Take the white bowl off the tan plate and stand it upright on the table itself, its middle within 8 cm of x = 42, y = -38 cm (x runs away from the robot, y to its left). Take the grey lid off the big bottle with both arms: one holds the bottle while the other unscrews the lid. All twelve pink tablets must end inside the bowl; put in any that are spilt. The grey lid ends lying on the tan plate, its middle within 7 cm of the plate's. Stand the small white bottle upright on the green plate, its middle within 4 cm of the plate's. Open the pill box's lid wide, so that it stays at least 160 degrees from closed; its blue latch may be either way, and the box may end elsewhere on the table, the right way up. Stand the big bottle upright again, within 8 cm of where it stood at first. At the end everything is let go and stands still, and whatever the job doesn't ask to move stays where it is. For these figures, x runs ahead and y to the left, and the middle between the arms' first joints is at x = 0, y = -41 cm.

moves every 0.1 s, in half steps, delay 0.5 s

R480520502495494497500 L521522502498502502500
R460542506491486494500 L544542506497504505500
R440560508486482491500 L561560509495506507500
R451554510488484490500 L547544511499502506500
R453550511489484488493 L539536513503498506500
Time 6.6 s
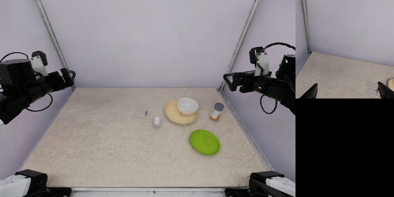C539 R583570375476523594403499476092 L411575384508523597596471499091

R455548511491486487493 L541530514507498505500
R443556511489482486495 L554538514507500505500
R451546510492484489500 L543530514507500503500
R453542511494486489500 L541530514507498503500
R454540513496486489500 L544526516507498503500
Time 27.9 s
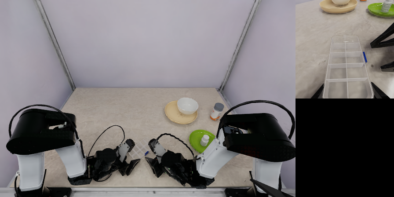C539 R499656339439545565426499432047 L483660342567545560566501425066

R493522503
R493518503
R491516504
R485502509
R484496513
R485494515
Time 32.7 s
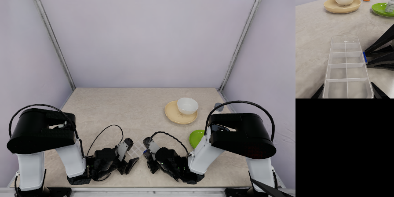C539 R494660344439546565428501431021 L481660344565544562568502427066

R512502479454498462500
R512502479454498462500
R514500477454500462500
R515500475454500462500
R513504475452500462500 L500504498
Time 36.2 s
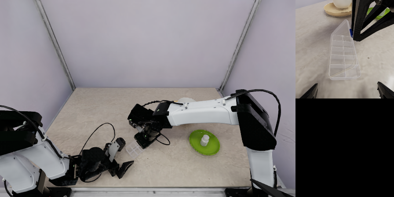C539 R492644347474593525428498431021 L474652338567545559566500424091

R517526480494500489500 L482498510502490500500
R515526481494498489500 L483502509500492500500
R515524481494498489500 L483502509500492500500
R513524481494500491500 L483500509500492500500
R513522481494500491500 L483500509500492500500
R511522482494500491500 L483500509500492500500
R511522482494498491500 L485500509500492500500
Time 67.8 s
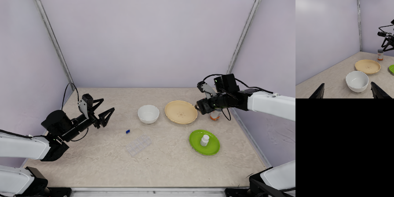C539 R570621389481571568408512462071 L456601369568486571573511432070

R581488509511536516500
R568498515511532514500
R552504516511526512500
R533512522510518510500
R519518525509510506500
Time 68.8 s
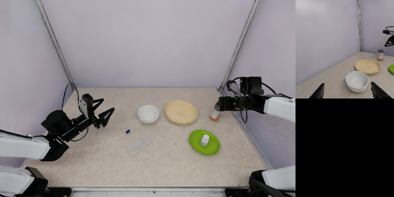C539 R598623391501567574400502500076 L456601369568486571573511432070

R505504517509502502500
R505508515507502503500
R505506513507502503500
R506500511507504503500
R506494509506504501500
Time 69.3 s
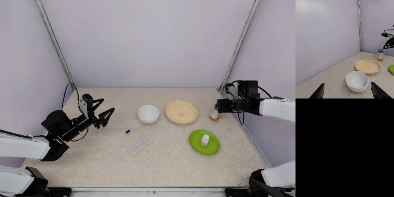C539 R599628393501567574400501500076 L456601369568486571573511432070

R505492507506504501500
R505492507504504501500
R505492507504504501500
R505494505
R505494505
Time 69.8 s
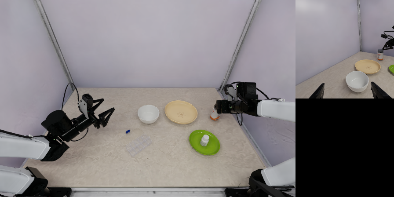C539 R599630395501567575400501500076 L456601369568486571573511432070

R505494507504504501500
R505494505
R505494505
R505492505504504501500
R505492507504504501500
R505492505504504501500
R508502519504504501500
R508514533504504501500
R509522545504504501500
R510518553508504500500
R511502559513504502500
R513488567516504501500
R512476563518502500500
R510472553518502500500
R508468539516502501500
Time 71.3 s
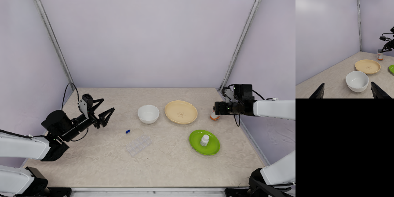C539 R599637396501570572400501500076 L456601369568486571573511432070

R506466531515502501500
R506466529513502502494
R505466527513502502494
R507468525512502500488
R507470523510502500488
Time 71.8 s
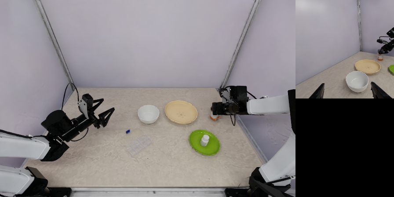C539 R600642402501569572400500501076 L456601369568486571573511432070

R506472521510502500488
R506472521510502500488
R506472521510502500488
R506472521510502500488
R506472521510502500488
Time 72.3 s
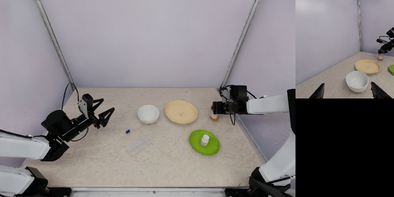C539 R600641403501568573400500501062 L456601369568486571573511432070

R506472521510502500494
R506474521510502500494
R503456516508502500494
R502442508506502501504
R500422502 L527512493498514502500
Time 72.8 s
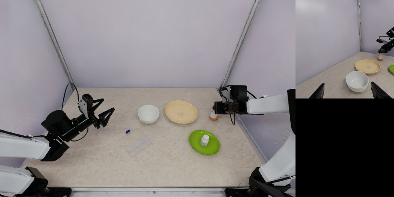C539 R600641403501568573400500501051 L456601369568486571573511432070

R499404496 L554524485495526507500
R498412490 L558524485495528507500
R478422472502496500500 L568516481497532505500
R458442451498490500500 L570502482500532502500
R446456441494488501500 L572502484502532500500
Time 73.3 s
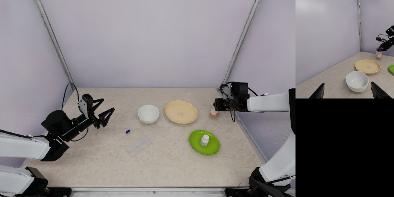C539 R601635407501566575400500501051 L456602369569486571573511432070

R431464436496484501500 L574504482500534500500
R424478431496482501500 L572502480502534500500
R423494427494482501500 L572498480502536500500
R424508421492482500500 L573500480502536500505
R425514419492482500500 L573506480500536500505
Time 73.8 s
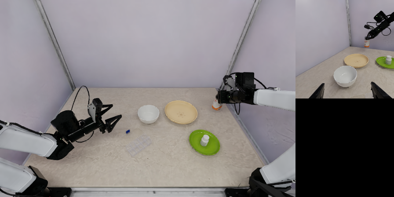C539 R598621405499564577400500499051 L467610365581496558559510420070

R428514420494482499500 L573508478498536500500
R430512422494484499500 L573510478498538500500
R435508425496486499500 L573510478498538500500
R435508427494486499500 L573514478496536503500
R436512425494488499500 L573518476496536503500
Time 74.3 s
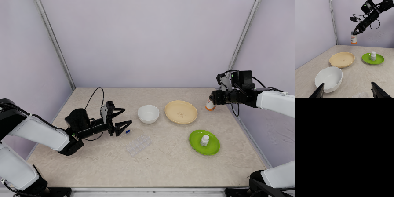C539 R582616395487563577401500484051 L479615362591500542541508409074

R438514424493488497500 L572520474495538505500
R441516426493488497500 L573526476493536505500
R443516428493488497500 L571530476491536508500
R445514429495490497500 L570534474492538510500
R445516429495490497500 L568534473492538510500
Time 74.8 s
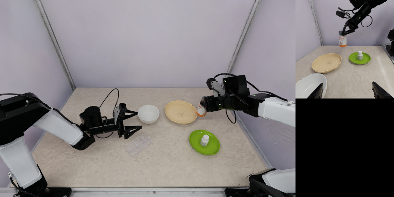C539 R568615385477563574405500470051 L491618359597502524524507403074

R445514429495490497500 L563536476492536510505
R448514431495490497500 L558540474492534510505
R451514434497490494500 L554542475492534510500
R449512435497490496500 L547544479495526507500
R452508440499490496500 L541544482497518505500
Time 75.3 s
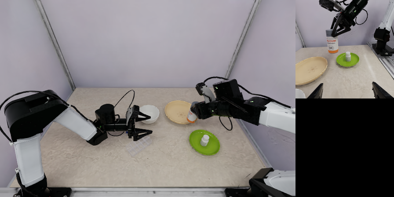C539 R552614373466563570410499457051 L504622356600505503503504400074

R457508447499492496500 L533542483499510504500
R470506461499496496500 L528532486500506502500
R478514472 L523516493
R484518481499502496500 L518506500
R485518485 L515500505
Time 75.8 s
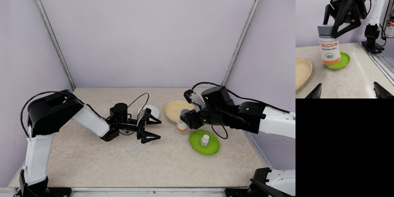C539 R536614359456564563417499444051 L514629353598508485485500401079

R487518486502502498500 L513500506
R490516490 L513500504
R490514492502502500500 L513500504
R497516494 L513500504
R501522496 L513498504
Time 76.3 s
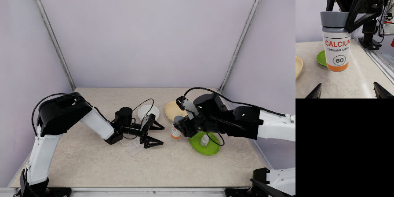C539 R530616352453565560421499439051 L517634350598510482482497402079

R503528495 L513498504
R507530497 L513496504
R507530497 L511496504
R510522498 L511496506
R508518498 L511498506
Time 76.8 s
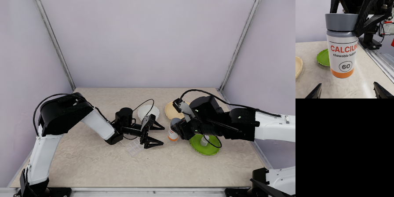C539 R527617351452565559422499438051 L517635350598510482482497402079

R509518496 L511496506
R509518496 L511498506
R509520496 L511498506
R509518496 L511498506
R509518496 L511498506
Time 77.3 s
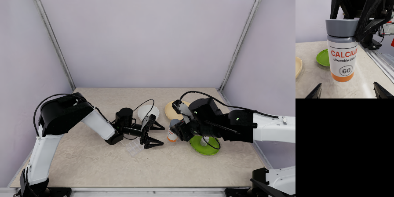C539 R526618351451564559422498438051 L517635350598510482482497402079

R509520496 L511496506
R509520496 L509496504
R509520496 L506498501
R511520496
R511520496501504496500
R509516496
R508510498
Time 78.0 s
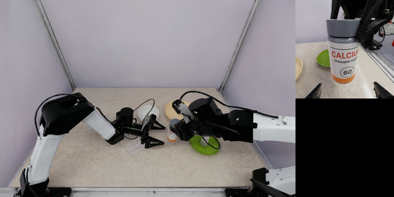C539 R526618351451564559422498438051 L518635351598510482482498402079

R506508499
R506508499
R506508499
R506508499
R506508499
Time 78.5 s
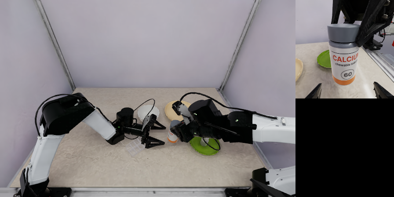C539 R527620350452565559422499438051 L518635350598509482482499402079

R506508499
R506508499
R506508499
R506508497
R506508497
R504504499
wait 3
L514498499500500498500
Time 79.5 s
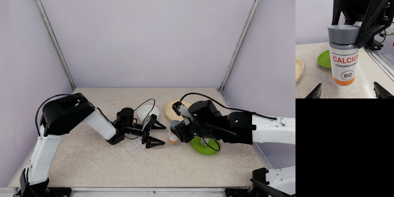C539 R527620350453565560421500439051 L519635351598509482482500402079

L531494500499500494500
L542492498498500492500
L540492498497500493500
L531492500493498493500
L523490502493498495500
L519492504493496495500
L518494500493498495500
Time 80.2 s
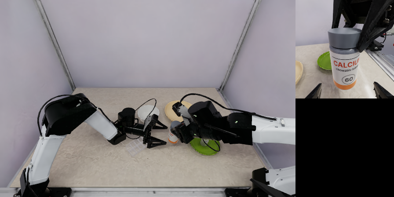C539 R527621350454565560421500439051 L522634350598507481481502402079

L518494500493498495500
L516496501491498498500
L516494501491498498500
L511492502493498497500
L507494503494498499500
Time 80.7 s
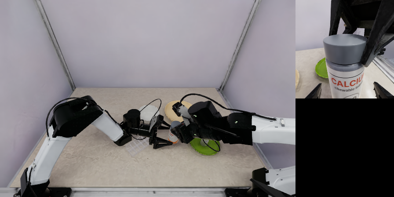C539 R527621350454565560421500439051 L528633350598503481481503402079

L501498504494498499492
L499498504494498501492
L499500504494498501484
L499500504494498501484
L499500504494498501484
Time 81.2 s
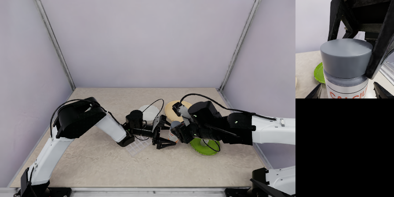C539 R527621350454565560421500439051 L530633349598501480480502402079

L499500504494498501484
L498500502494498501484
L498500500494500501484
L498500500494500501484
L498500500494500501492
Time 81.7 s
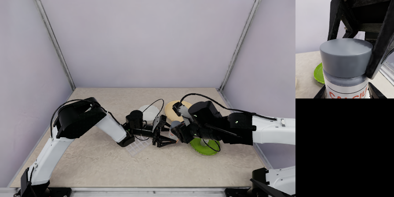C539 R527621350453565560421500439051 L530633349598501481481502402055

L498500500494500501492
L498500500494500501492
hold
hold
hold
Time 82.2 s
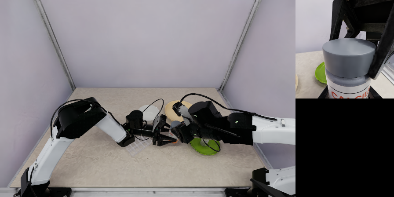C539 R527621350453565560421500439051 L531633350598501482482502402050

R500500500500500500514
R500502500500500500513
R500502498500500498511
hold
R502504498
R502504498
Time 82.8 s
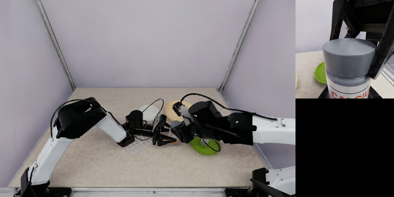C539 R527620350453564560421500439052 L531632349598501482482500402051

R496494503502500502500
R491484508505502505500
R488478511508502509500
R488476512508502511500
R489480508505502507500
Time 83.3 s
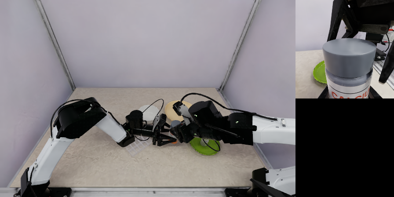C539 R527620351453564561420500440063 L531632349598501482482497402051

R493488505
R496494503502500502494
R496494501500500502494
R496496501500500502488
R496498499500498500488
R498498498500498500488
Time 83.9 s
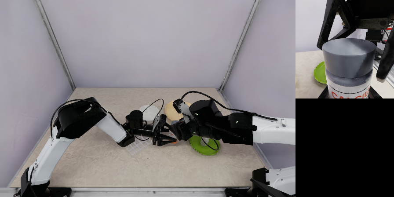C539 R526617352452560564419499441063 L531632349598501482482499402051

R498498498500498500488
R498498498500498500488
R498498498500498500494
R498498498500498500494
R498498498500498500494
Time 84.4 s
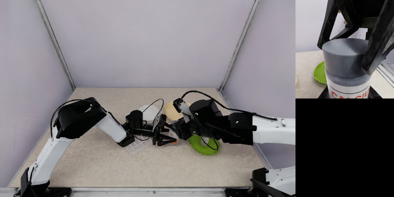C539 R526617353452559565419499441048 L531632349598501482482500402051

R498498498500498500504
hold
hold
R498498498500482500500
R497498496500466500500
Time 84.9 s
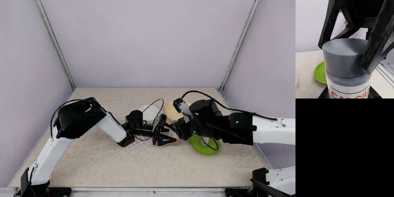C539 R526617353452559565419499441047 L531632349598500482482500402051

R493498493502450500500
R492498489502440500500
R489498486504432497500 L498500492
R488496482504430497500 L498500490502506500490
R490496482504430499500 L498500490502506500490
R490496482504430499500 L498500490502508500490
R491496483504430497500 L498500492502506500490
R491496485504432497500 L497500494
R491496487502432498500 L497498494
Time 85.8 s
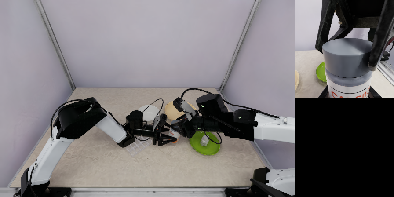C539 R526617353437559550436497423047 L531633351599501485485498401051

R493494487502434500500 L497498494
R493494487502434500500 L499498494
R495494487502432502500 L499496494502506500490
R497492484500432502500 L498496492502506500490
R500494482499432504500 L500498492502506500490
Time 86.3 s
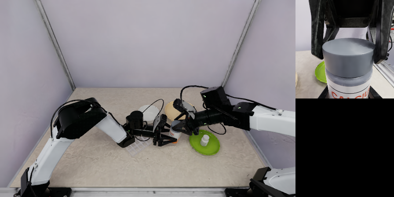C539 R525617351423559524469498405047 L531633350599501484484498401050

R502494479499432504500 L500496490502506500490
R505494475497432505500 L501498485502508500490
R505494475497434505500 L503498485502508500490
R507494474495434505500 L503498483502508500490
R510474469502446508500 L505496483502508500490
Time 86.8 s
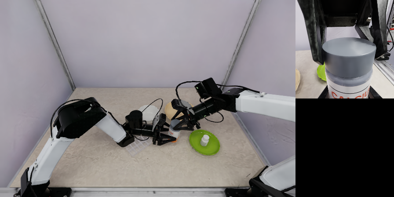C539 R524617351421561496505499400047 L530633351599501485485498401050

R514454467507458513500 L505494483504508497490
R517424462516474519500 L505492483504508497490
R521402461518486521500 L505490485504508497490
R526420468512500518500 L505490485504506497490
R528442478503508514500 L506490489504504497490
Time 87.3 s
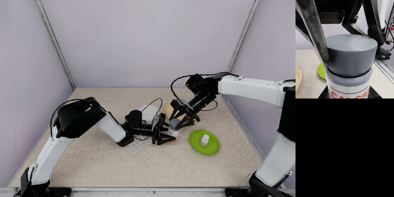C539 R524617351430563466544501410047 L530634352599502486486497401050

R528476486494512509500 L505490495
R522506488482512503500 L506490497
R518516490480512502500 L506490497
R515508491482514503500 L506490497
R517502491485514505500 L506490497
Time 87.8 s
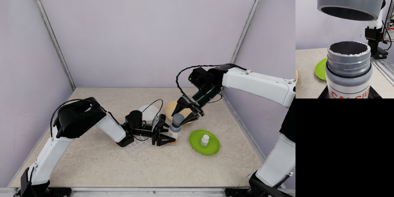C539 R527604348427562472551522417048 L530634350599502483483497401050

R514496489485512505500 L506490499
R510494488485508505500 L506490499
R506496487484506503500 L506490499
R503498483482504503500 L506490499
R504498481482504503500 L506490499
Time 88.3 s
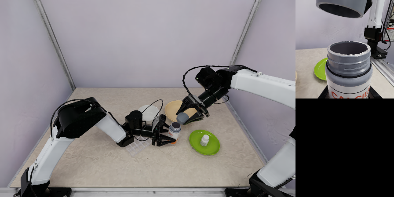C539 R531607349425562477545522413048 L530634350598502483483497402050

R504496481484502503500 L504490499
R504496481484502503500 L504490501
R504494481484502503500 L503490504
R504494481484502503500 L503490504
R504494481484502503500 L503490504
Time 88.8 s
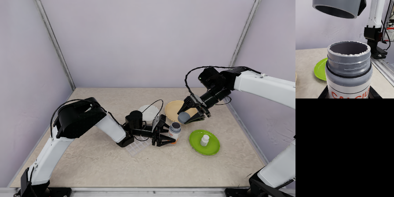C539 R531607350424561479542523412048 L530634350598502482482497402050

R504496481484502503500 L503490504
R504496481482502503500 L503490504
R503496483484500503500 L503490504
R503496483484500503500 L503490504
R502496481484500503500 L503490504
R500496482484500503500 L503490504
R523496504484508503500 L503492504
R543498524482516503500 L503492504
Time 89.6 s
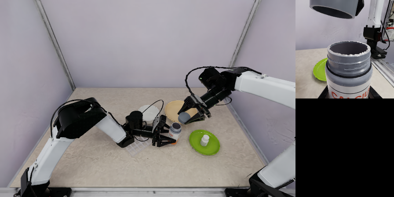C539 R532607350424561480541522412048 L530634349598502482482498402050

R545510544481530506500 L500494502
R534520550481538508500
R516532550482540510500 L496468509503498493490
R509536555482542510500 L492438514504496487490
R504520550488536511500 L491430514503496485490
R506520562490540510500 L488428521491488483490
R507526568490544510500 L485436527475480485490
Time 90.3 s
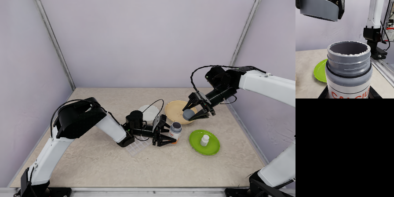C539 R539609358422561489528520406048 L530633349598501482482498402050

R513536577489550508500 L479454539461474487490
R515540587491554506500 L472472546451468491490
R516542593491558506500 L469480551446466492490
R517544597491558506500 L468478555445466490490
R519552598489560506500 L466474557445464490490
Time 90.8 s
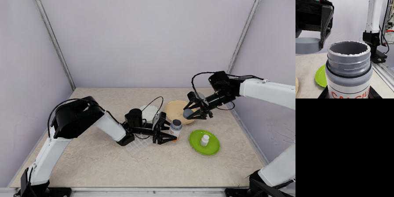C539 R540616367418558503506513401048 L531626350599496484483499401050

R519558600489560506500 L465472560445464488490
R521562600487560505500 L461474561445464488490
R521560600489560506500 L461474563445464488490
R523558599491560506500 L459478563445462488490
R523560595491560506500 L459482563445462488490
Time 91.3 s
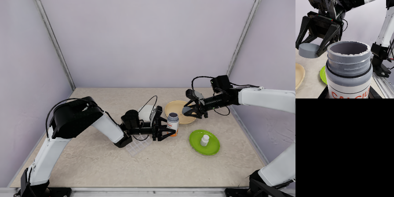C539 R543623380422556527474510404048 L528625356600493501499472404050

R522562592491560506500 L458488565443462491490
R521564588491560506500 L457496563442462493490
R519566576493554505500 L457502563442462493490
R511566567497546505500 L455504564442462495490
R506568554501530504500 L457506561440462495490
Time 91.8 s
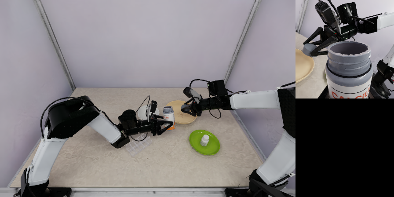C539 R547633397434557548444504417048 L525622364597492522514446417050

R504570542502520502500 L457510559440464495490
R500550531504510501500 L460510546455472497490
R498540521504506501500 L462512546454470495490
R497532515505504503500 L464514546452470495490
R496532513 L464512548448466494490
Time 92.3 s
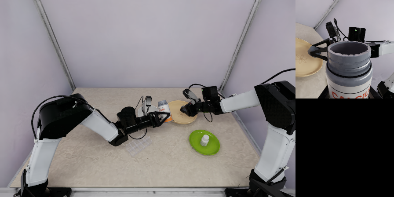C539 R551647408449560562422499437048 L521620373591498541525425439050

R497538507 L466504547447464492490
R498534502 L470500545462470491490
R500526500 L473502540474478493490
R500522500 L474508534484484493490
R500522498 L476508533489488494490
